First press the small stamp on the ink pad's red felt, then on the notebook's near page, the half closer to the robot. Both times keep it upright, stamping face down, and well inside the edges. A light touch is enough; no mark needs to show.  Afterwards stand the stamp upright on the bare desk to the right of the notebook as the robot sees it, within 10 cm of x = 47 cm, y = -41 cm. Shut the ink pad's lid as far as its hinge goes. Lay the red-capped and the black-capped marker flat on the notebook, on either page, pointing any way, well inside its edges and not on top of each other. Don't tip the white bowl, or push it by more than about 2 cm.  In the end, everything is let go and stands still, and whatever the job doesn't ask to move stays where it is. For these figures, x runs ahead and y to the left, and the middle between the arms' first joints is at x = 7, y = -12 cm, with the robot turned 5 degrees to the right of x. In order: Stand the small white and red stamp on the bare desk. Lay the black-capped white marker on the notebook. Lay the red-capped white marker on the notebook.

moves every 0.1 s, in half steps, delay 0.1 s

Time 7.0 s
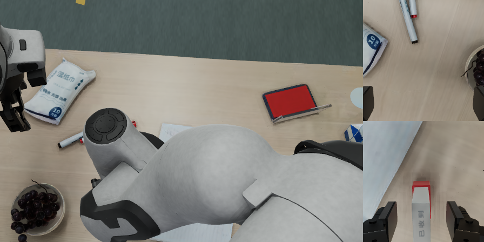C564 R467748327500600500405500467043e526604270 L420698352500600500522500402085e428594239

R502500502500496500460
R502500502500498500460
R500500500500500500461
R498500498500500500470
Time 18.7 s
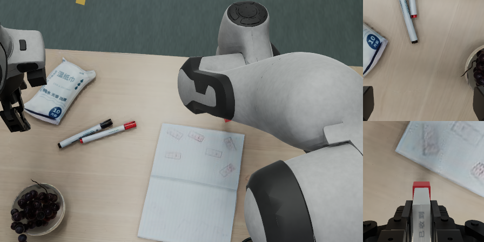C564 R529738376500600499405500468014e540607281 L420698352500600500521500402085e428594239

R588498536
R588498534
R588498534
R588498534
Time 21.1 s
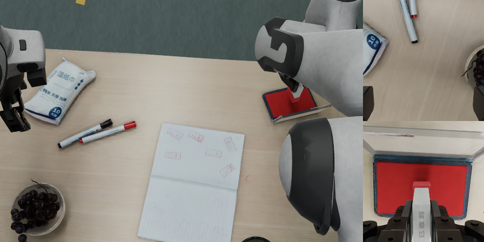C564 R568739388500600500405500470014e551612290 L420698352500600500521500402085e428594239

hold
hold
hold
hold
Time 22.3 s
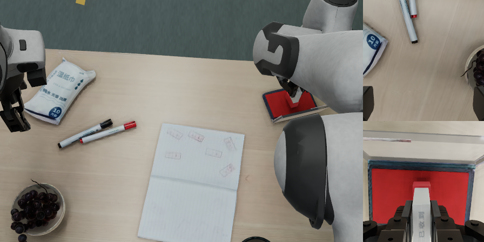C564 R568744387500600497405499470014e550614293 L420698352500600500521500402085e428594239

R501522510
R499522510
R499518510
R499512510
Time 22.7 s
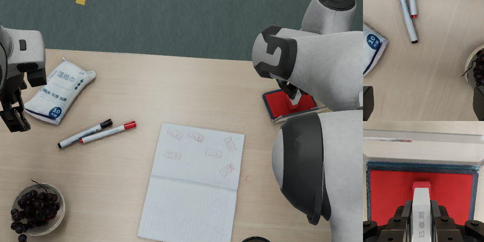C564 R568746387500600497405499470014e550615294 L420698352500600500521500402085e428594239

R498512508
R498512508
R498512508
R498512506
R498512502
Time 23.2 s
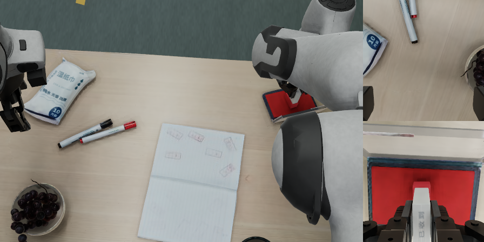C564 R568746388500600499405500470014e550616294 L420698352500600500521500402085e428594239

R498512500
R498512498
R498512496
R500512496
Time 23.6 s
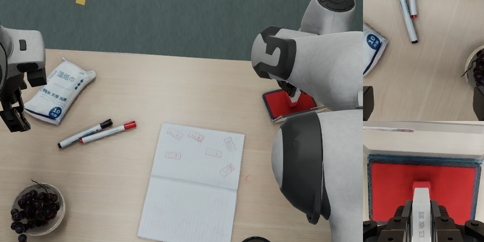C564 R568746389500600500405500469014e550615293 L420698352500600500521500402085e428594239

R500512496
R500512496
R500512496
R500512496
R500486496
R500462496
R500414496
R500368494
R497328488
R501352482
R503348474
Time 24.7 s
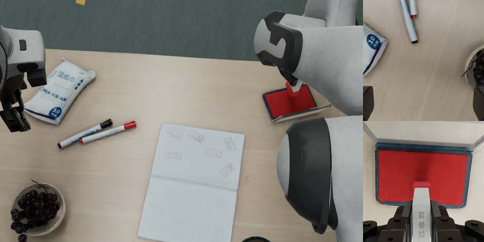C564 R567731392499600502405499468014e550611288 L420698352500600500521500402085e428594239

R485386449496504496490
R468410428496506496490
R456432414496506496490
R449460399494506496490
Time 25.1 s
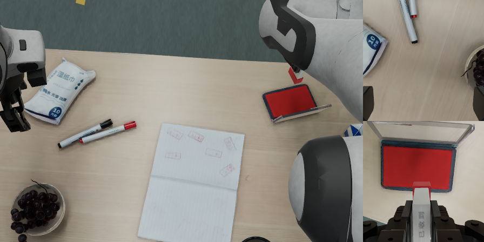C564 R563718388499600502405499468014e551605280 L420698352500600500521500402085e428594239

R446480391494506496490
R446492387496506496490
R463492410498506496490
R461494412
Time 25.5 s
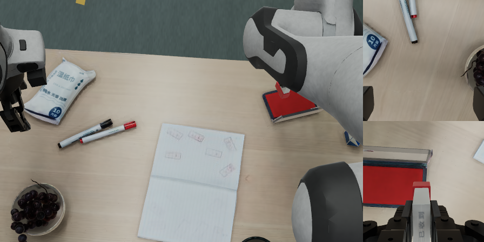C564 R554719377499600499405499469014e550601273 L420698352500600500521500402085e428594239

R459494412
R451498406
R460492420
R458494418
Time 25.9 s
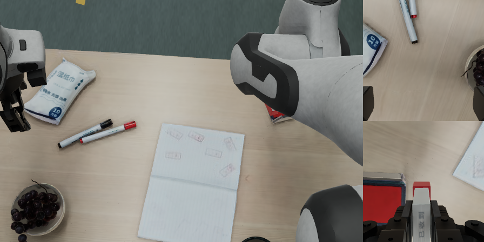C564 R547722368499600498405499469014e550598267 L420698352500600500521500402085e428594239

R456494416
R449498408
R460494422
R458494418
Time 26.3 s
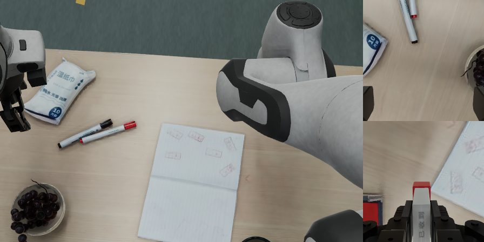C564 R540725359499600498405499469014e549597262 L420698352500600500521500402085e428594239

R458496416504504498490
R451500410504504498490
R462496424504504498490
R460496422
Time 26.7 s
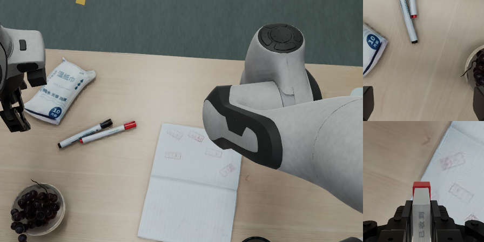C564 R532727350499600498405499470014e549595257 L420698352500600500521500402085e428594239

R458496420504504498490
R451500412504504498490
R462496426
R462498424
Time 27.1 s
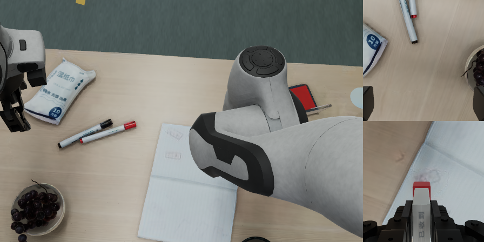C564 R525730341499600498405499470014e549594254 L420698352500600500521500402085e428594239

R460500422504504498490
R454502414504504498490
R464498428
R462500426
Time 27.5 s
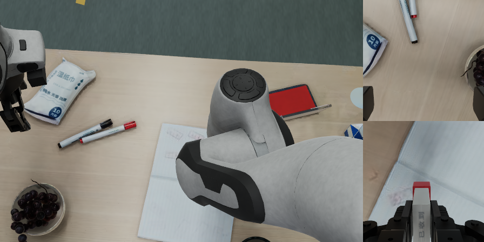C564 R517733332499600498404499470014e549594250 L420698352500600500521500402085e428594239

R460502424504504498490
R454508416504504498490
R464504430
R471516437
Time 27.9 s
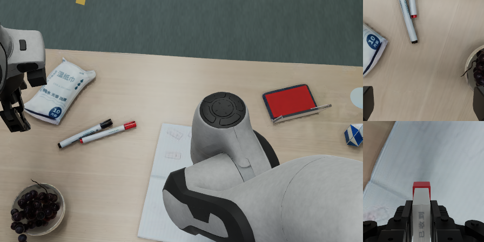C564 R510736323500600499404499470014e548593248 L420698352500600500521500402085e428594239

R477524447
R482530453
R482534457
R486526467
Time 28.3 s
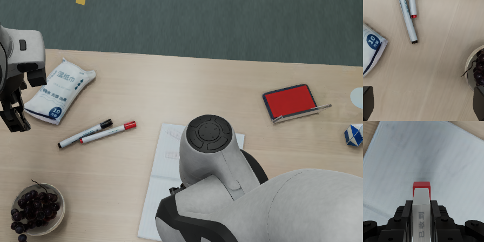C564 R506740318500600500404500470014e546594249 L420698352500600500521500402085e428594239

R493526476
R497522484
R499522486
R499520486
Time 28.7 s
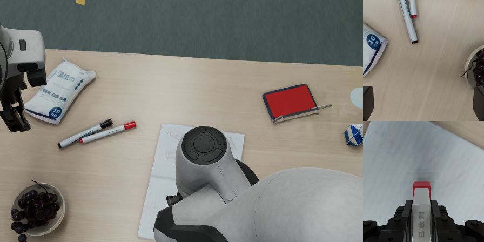C564 R505744316500600500404500470014e544594252 L420698352500600500521500402085e428594239

R499516486
R499514488
R499514488
R497514488
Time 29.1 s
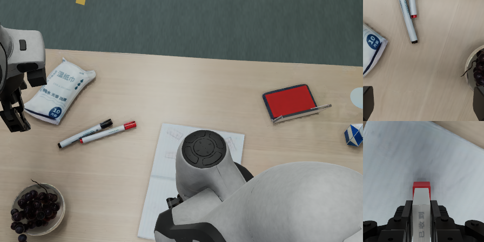C564 R506747316500600500404500471014e543595254 L420698352500600500521500402085e428594239

R497510488
R497508488
R499508488
R499508488
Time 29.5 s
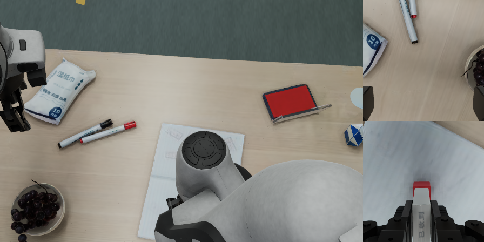C564 R505747316499600500404499471014e542595255 L420698352500600500521500402085e428594239

R499508488
R499508488
R499508488
R499506488
R499506488
R499506488
R499506488
R499506488
R499506488
R499482488
R499456488
R526446499
R553438509
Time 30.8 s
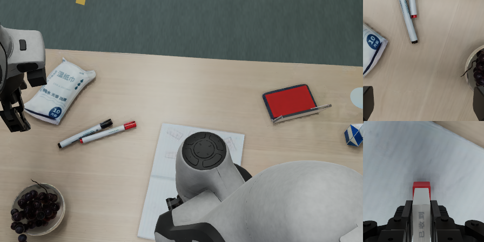C564 R505746316499600500404499472014e543595254 L420698352500600500521500402085e428594239

R577436520500504498490
R571448514
R583460516
R589472515
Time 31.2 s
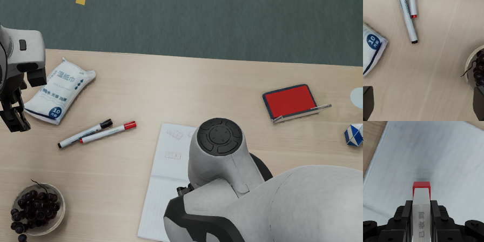C564 R513740321499600501403499475014e547594250 L420698352500600500521500402085e428594239

R601478519
R589480511
R589480513
R589480513
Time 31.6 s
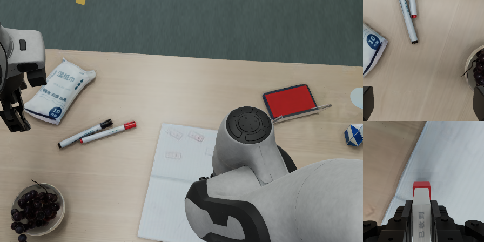C564 R525740325499600501403500475014e550594250 L420698352500600500521500402085e428594239

R595478519
R581478516
R583478520496498498490
R585478522
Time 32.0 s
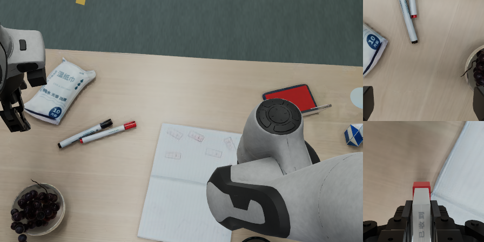C564 R536739329499600502403500475014e552594250 L420698352500600500521500402085e428594239

R594480527
R579484522
R581488522
R583490524
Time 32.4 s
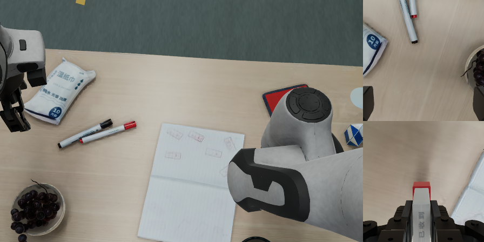C564 R548738334499600502403500476014e554594251 L420698352500600500521500402085e428594239

R592492527496498498490
R579492522
R573504520
R565514517494498500490
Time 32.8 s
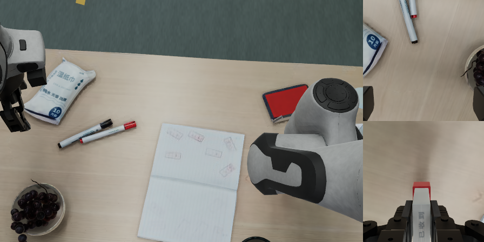C564 R559738338500600503403501476014e555595255 L420698352500600500521500402085e428594239

R557520517494498500490
R553522517
R541516514
R529518511
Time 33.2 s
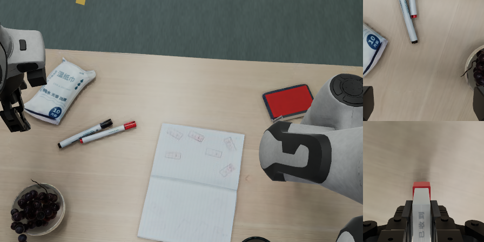C564 R566742340500600500403501476014e555596260 L420698352500600500521500402085e428594239

R516518507
R510516503
R508516502
R506512502
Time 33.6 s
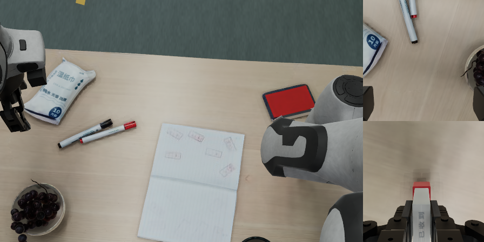C564 R568745341501600500403501476014e554597265 L420698352500600500521500402085e428594239

R504512502
R502510502
R500508502
hold
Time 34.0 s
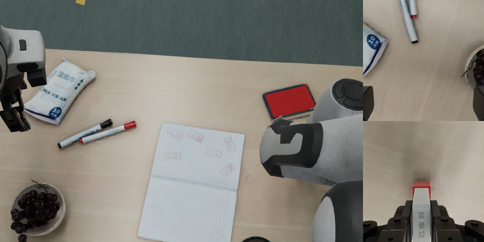C564 R569748341501600500403501476014e553598268 L420698352500600500521500402085e428594239

hold
hold
hold
hold
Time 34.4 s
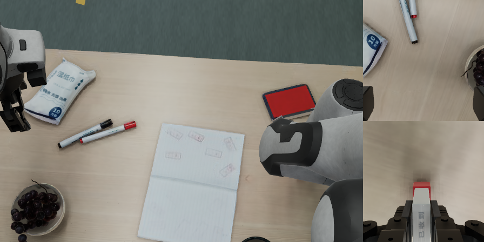C564 R569748341500600501403501476014e553599268 L420698352500600500521500402085e428594239

hold
R500500500498500500526
R500500500498500500526
R500500498498500500525
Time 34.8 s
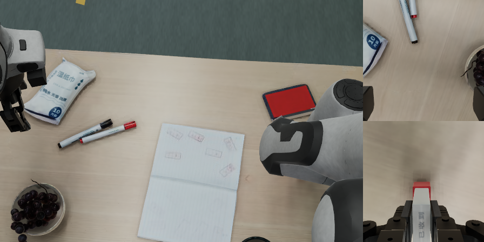C564 R569748341500600500403500475023e553599268 L420698352500600500521500402085e428594239

R500498500500500500517
R500494502500502500508
R500492502
R500492500
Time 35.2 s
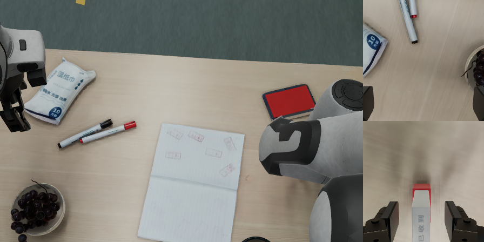C564 R569749341501600500403501475040e553599269 L420698352500600500521500402085e428594239

R500494498
R500494496
R500494496
R500494496
R500494496
R500494498
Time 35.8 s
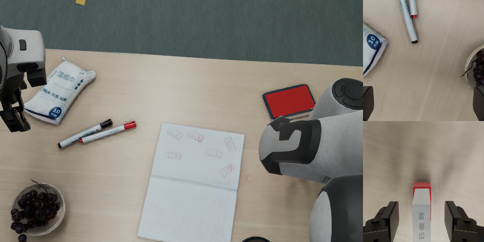C564 R569748341500600500403500476040e553599269 L420698352500600500521500402085e428594239

R500496498
R500498498
R500500496
R500500496
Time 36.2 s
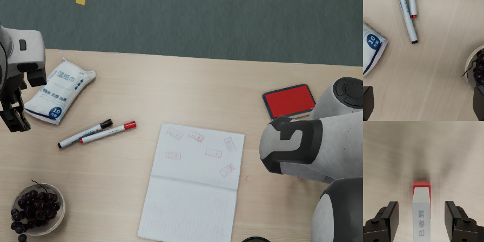C564 R569748342500600500403500476040e553599268 L420698352500600500521500402085e428594239

hold
hold
hold
hold
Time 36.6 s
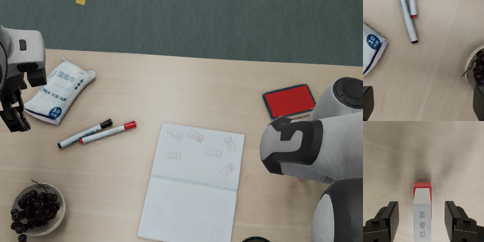C564 R569748341500600500403500476040e553599268 L420698352500600500521500402085e428594239

hold
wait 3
R500454502
R500408502
R506404530
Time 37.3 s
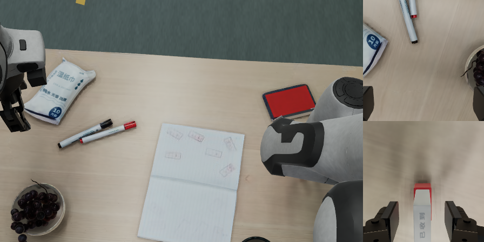C564 R569745341502600499403501475040e554598265 L420698352500600500521500402085e428594239

R511416558
R511448556
R517482563
R517506565
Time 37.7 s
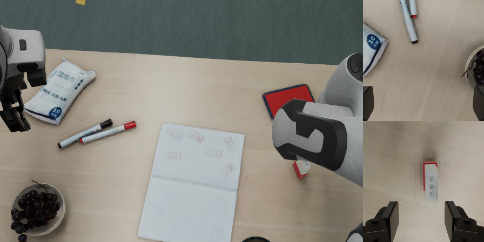C564 R571733347500600501403501477040e556595259 L420698352500600500521500402085e428594239

R518516569
R517522561
R515530553496496500500
R512536545496494502500
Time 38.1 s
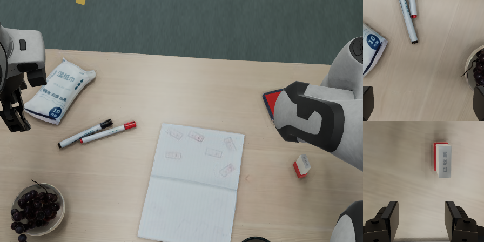C564 R573733354501600501403501478040e555597263 L420698352500600500521500402085e428594239

R510536540496494502500
R508534538
R508532536
R508530534
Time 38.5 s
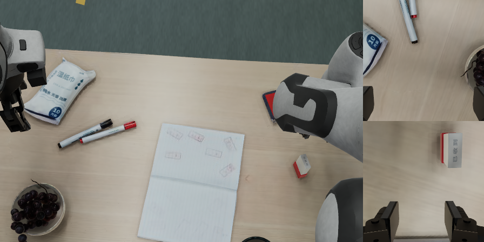C564 R574735357501600500403501477040e554599268 L420698352500600500521500402085e428594239

R506530532
R506530532
R503526528
R503524526
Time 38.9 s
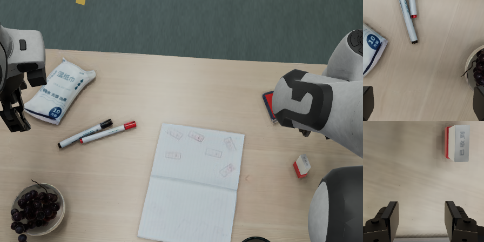C564 R575737359501600500403501477040e553600271 L420698352500600500521500402085e428594239

R501520522
R501518520
R501516520
R501516518
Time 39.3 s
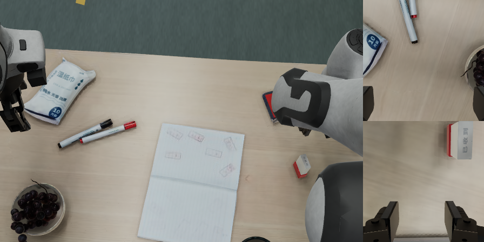C564 R575738359501600500403501476040e553601273 L420698352500600500521500402085e428594239

R503516516
R503512512
R502508508
R500502504
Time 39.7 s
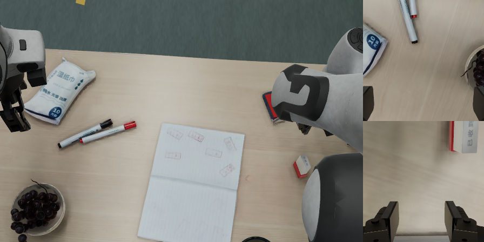C564 R575740361500600499403500475040e553602275 L420698352500600500521500402085e428594239

hold
R498496500
R498496498
R500496498
R500496498
R500496498
R498496498
R498496496
R498496496
R493498518
R486502541
R481504563
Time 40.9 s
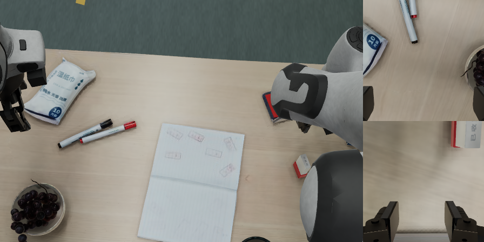C564 R574739363500600500403500475040e552603276 L420698352500600500521500402085e428594239

R480510577
R480516583
R482522583494502498500
R484532581494504498500
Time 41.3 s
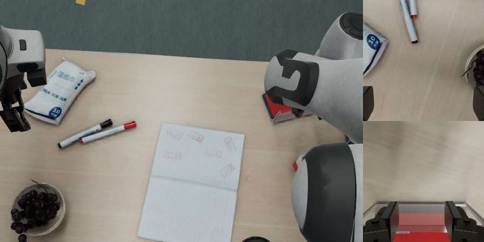C564 R571738374499600503404500474040e551605281 L420698352500600500521500402085e428594239

R484542579492504498500
R488556569492504498500
R491562559492504498500
R494560544492504498500
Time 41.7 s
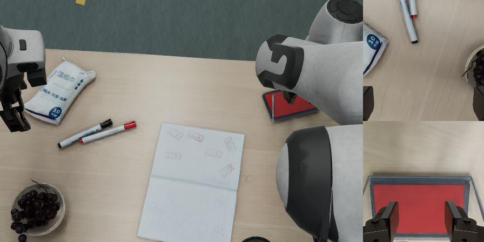C564 R568743383500600503404500473040e549611288 L420698352500600500521500402085e428594239

R498556532494504498500
R499548524494504500500
R499542520496504500500
R499536518
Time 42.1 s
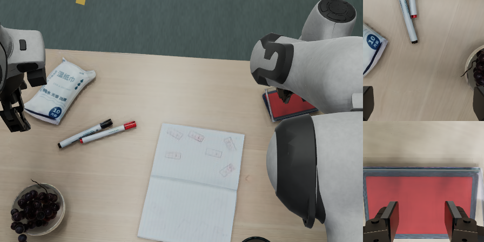C564 R568749386500600501403500474040e548615294 L420698352500600500521500402085e428594239

R499532518
R499532516
R501532516
R501532514
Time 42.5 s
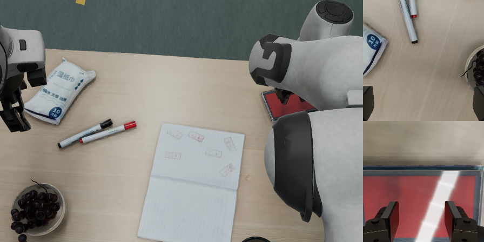C564 R568752387499600500403500474040e548617296 L420698352500600500521500402085e428594239

R501528514
R501522512
R501518512
R501514512
